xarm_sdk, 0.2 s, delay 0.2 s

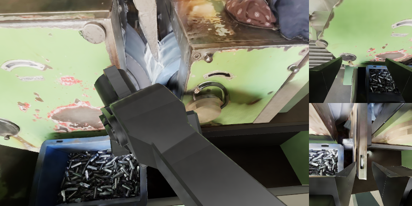R 365 -131 261, 39 -23 -89, 1 -97 26, 30. L 354 250 411, 78 -1 -63, -1 -100 1, 86. Camera 179 -101 640, 60 -5 -80, -8 -100 0
right.set_servo_cartesian([364.7, -131.0, 261.3, 163.9, -22.4, 6.6])
right.set_gripper_position(298)
left.set_servo_cartesian([353.7, 249.7, 411.1, 179.4, -51.3, 0.0])
left.set_gripper_position(850)

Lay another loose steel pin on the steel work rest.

right.set_servo_cartesian([364.7, -126.8, 262.8, 164.3, -22.4, 6.6])
right.set_gripper_position(280)
left.set_servo_cartesian([353.7, 249.7, 411.1, 179.4, -51.4, 0.0])
